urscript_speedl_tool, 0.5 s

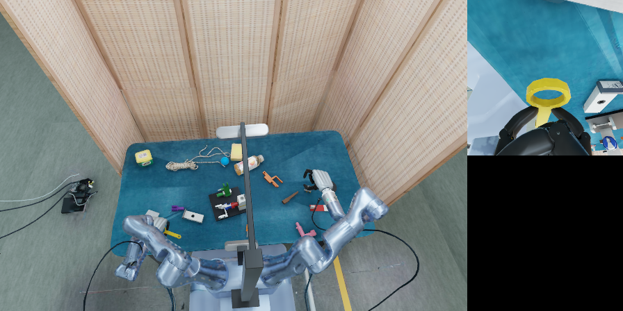R 330 1160 596, -81 55 21, 6 -28 96, 29, tips -32 98 113, -51 120 134, -52 87 95, -55 85 65, -70 83 53. L -351 1334 405, 47 88 -8, 23 -3 97, 15, tips 19 102 111, 43 111 135, 38 76 82, 48 74 63, 62 70 51. Camera 1406, -1 84 54, 100 1 0

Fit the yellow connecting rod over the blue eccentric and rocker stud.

speedl(in_tool([0.146, 0.073, 0.064, 0.16, 0.21, 0.50]), a=5) # right
rq_move(177) # right
set_thumb([0.000, 0.000, 0.000]) # right
set_index([0.000, 0.000, 0.000]) # right
set_middle([0.000, 0.000, 0.000]) # right
set_ring([0.000, 0.000, 0.000]) # right
set_little([0.000, 0.000, 0.000]) # right
speedl(in_tool([-0.114, 0.154, -0.055, -0.08, 0.15, 0.36]), a=5) # left
rq_move(255) # left
set_thumb([0.000, 0.000, 0.000]) # left
set_index([0.000, 0.000, 0.000]) # left
set_middle([0.000, 0.000, 0.000]) # left
set_ring([0.000, 0.000, 0.000]) # left
set_little([0.000, 0.000, 0.000]) # left
